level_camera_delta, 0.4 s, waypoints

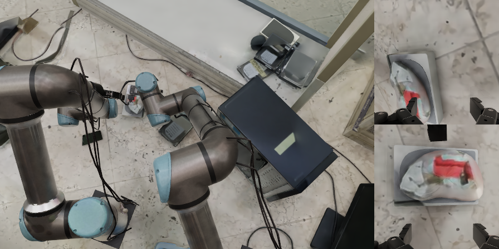R -154 1379 536, -3 99 16, 14 -15 98, 87. L -314 1387 558, 52 84 16, -85 47 26, 78. Camera 1436, 0 96 30, 100 0 0

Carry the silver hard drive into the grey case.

R499501500 L500500500500500500499
